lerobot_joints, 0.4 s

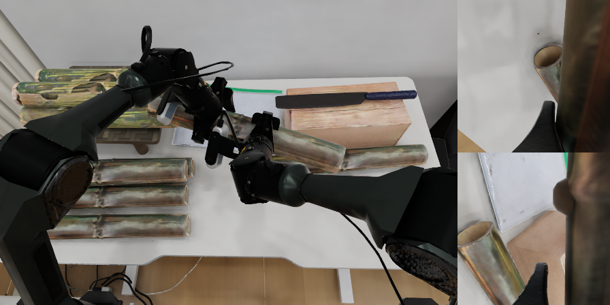R joints 56 115 -71 -66 47 28, 366 -21 246, 73 -10 -68, 65 -24 73, 75. L joints -27 116 -93 -14 56 -88, 398 62 251, 11 -34 -94, 92 -33 23, 67. Camera 0 1 855, 47 7 -88, 3 -100 -6
{"right_j1.pos": 56.1, "right_j2.pos": 114.8, "right_j3.pos": -71.2, "right_j4.pos": -66.2, "right_j5.pos": 46.7, "right_j6.pos": 28.1, "right_grip.pos": 76, "left_j1.pos": -27.0, "left_j2.pos": 115.7, "left_j3.pos": -93.2, "left_j4.pos": -14.2, "left_j5.pos": 56.1, "left_j6.pos": -87.5, "left_grip.pos": 67}

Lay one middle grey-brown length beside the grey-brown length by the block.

{"right_j1.pos": 56.0, "right_j2.pos": 114.6, "right_j3.pos": -71.2, "right_j4.pos": -66.4, "right_j5.pos": 46.2, "right_j6.pos": 28.1, "right_grip.pos": 45, "left_j1.pos": -27.0, "left_j2.pos": 115.7, "left_j3.pos": -93.2, "left_j4.pos": -14.2, "left_j5.pos": 56.2, "left_j6.pos": -87.5, "left_grip.pos": 50}
